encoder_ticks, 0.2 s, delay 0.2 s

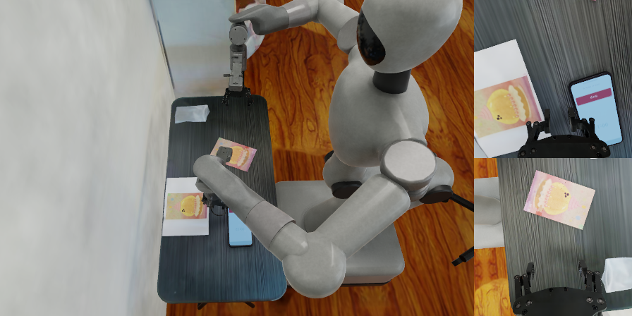R joints 38 70 -42 -104 12 28 79, 368 -239 112, 1 41 -91, 100 -2 0, 70. L joints -77 34 91 -84 -6 33 -74, 440 126 49, -4 -12 -99, -98 22 1, 29. Camera 386 589 1068, -1 -53 -85, -100 2 0
2483,2843,1571,860,2188,2367,2941,70,1168,2430,3081,1097,1980,2428,1204,29

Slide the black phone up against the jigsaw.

2523,2856,1517,856,2210,2360,2920,70,1153,2425,3104,1096,1968,2425,1219,28
